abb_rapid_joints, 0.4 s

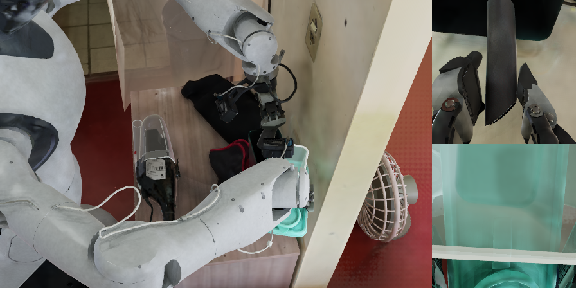R joints 18 -44 -22 -80 -14 -37 38, 540 -184 262, 25 42 -87, 95 -26 15, 110. L joints -21 -82 21 -61 134 -46 52, 547 18 301, 19 -13 -97, -4 99 -14, 29. Camera 286 -775 1257, 10 61 -79, 99 -15 0
T_ROB_R: MoveAbsJ [17.9,-44.4,-22.0,-80.1,-14.3,-36.9,38.0], vmax, fine, tool0;
T_ROB_R: g_MoveTo 109.9;
T_ROB_L: MoveAbsJ [-21.4,-81.6,21.3,-61.3,133.9,-45.6,52.3], vmax, fine, tool0;
T_ROB_L: g_MoveTo 29.4;

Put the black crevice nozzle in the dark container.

T_ROB_R: g_MoveTo 69.7;
T_ROB_L: MoveAbsJ [-16.4,-83.2,21.9,-59.0,134.1,-43.8,48.3], vmax, fine, tool0;
T_ROB_L: g_MoveTo 0.0;
